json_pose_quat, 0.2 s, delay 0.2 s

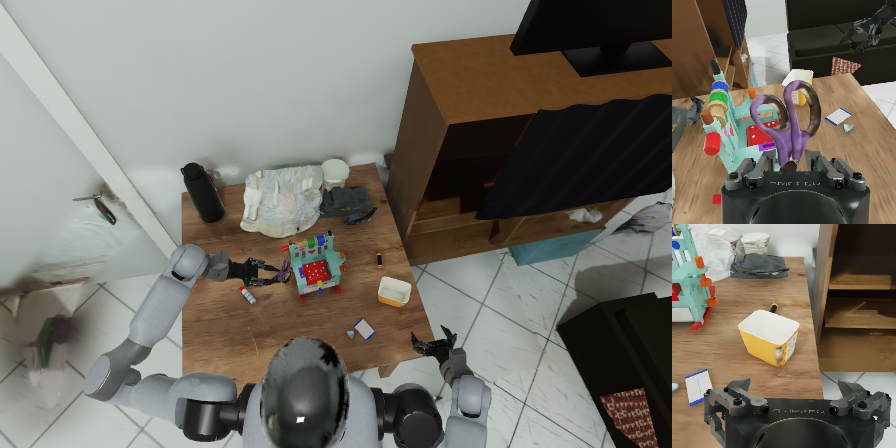R 293 -349 132, 77 20 -60, 24 -97 -1, 102. L 424 149 223, 15 -80 -57, -99 -11 -10, 36. Camera -81 -37 1403, 52 0 -86, 3 -100 2
{"right": {"position": [0.293, -0.349, 0.132], "rotation": [0.059, -0.889, -0.105, -0.443], "gripper": 0.102}, "left": {"position": [0.424, 0.149, 0.223], "rotation": [0.273, 0.647, -0.608, 0.372], "gripper": 0.036}}

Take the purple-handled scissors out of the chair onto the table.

{"left": {"position": [0.399, 0.179, 0.178], "rotation": [0.197, 0.656, -0.676, 0.272], "gripper": 0.000}}
